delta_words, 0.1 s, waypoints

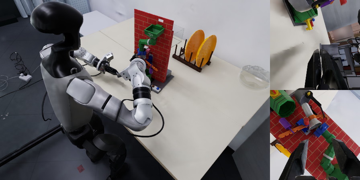R 22 486 666, 9 35 93, -62 -71 32, 41. L -93 603 714, 89 26 -38, 5 -88 -48, 2. Camera 683, 0 72 70, 100 0 0

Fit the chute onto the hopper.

R left 6 up 9 away 4 tipnear 5 ccw 12 tipright 26 close 1 L left 14 up 2 near 56 tipnear 9 ccw 14 tipright 10 close 2
